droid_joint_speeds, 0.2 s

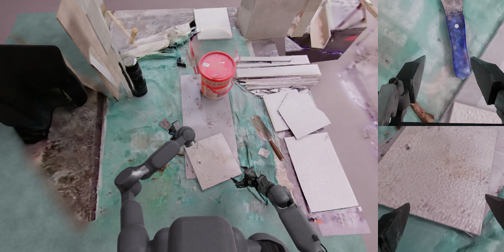R joints -97 36 40 118 30 -26 -28, 380 -234 105, 54 51 -67, 70 -72 1, 88. L joints 5 -75 36 -72 -116 9 -87, 623 117 82, 37 25 -90, 56 -83 0, 53. Camera 75 16 1383, 43 1 -90, -1 -100 -2

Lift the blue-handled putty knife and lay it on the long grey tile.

[0.05, -0.13, -0.06, -0.08, 0.04, 0.04, -0.10, 0.00, -0.26, -0.10, 0.40, 0.30, -0.27, -0.38, 0.11, 0.40]
